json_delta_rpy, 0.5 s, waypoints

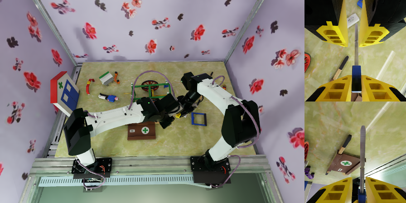R 236 -137 128, -24 44 -86, -85 -52 -3, 16. L 201 -90 148, 25 -40 -88, -85 -53 0, 11. Camera -106 -5 847, 50 -1 -86, -1 -100 0

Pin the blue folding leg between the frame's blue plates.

{"right": {"position": {"x": 8.0, "y": -40.3, "z": 22.1}, "rotation": {"roll": -0.8, "pitch": -4.2, "yaw": 14.4}}, "left": {"position": {"x": 2.2, "y": -4.8, "z": 5.9}, "rotation": {"roll": -1.3, "pitch": -0.5, "yaw": 0.0}, "grip": 0.00}}
